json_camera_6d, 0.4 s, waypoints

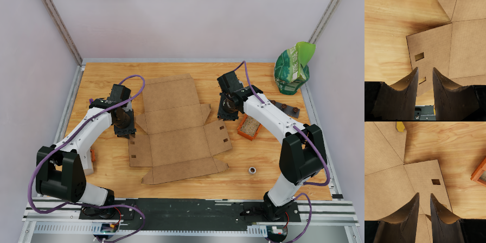R 162 -16 980, -8 9 99, 98 20 6, 18. L -205 54 965, 9 23 97, 99 -15 -5, 19. Camera 956, -1 -50 -87
{"right": {"position": [0.162, -0.016, 0.980], "rotation": [0.191, -0.976, 0.108, 0.978, 0.199, 0.061], "gripper": 0.018}, "left": {"position": [-0.205, 0.054, 0.965], "rotation": [-0.132, -0.961, 0.242, 0.987, -0.149, -0.053], "gripper": 0.019}}

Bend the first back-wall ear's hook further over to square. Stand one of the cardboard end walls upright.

{"right": {"position": [0.167, -0.008, 0.964], "rotation": [0.283, -0.952, 0.118, 0.896, 0.307, 0.320], "gripper": 0.023}, "left": {"position": [-0.215, -0.008, 1.007], "rotation": [-0.155, -0.987, 0.032, 0.983, -0.158, -0.098], "gripper": 0.020}}
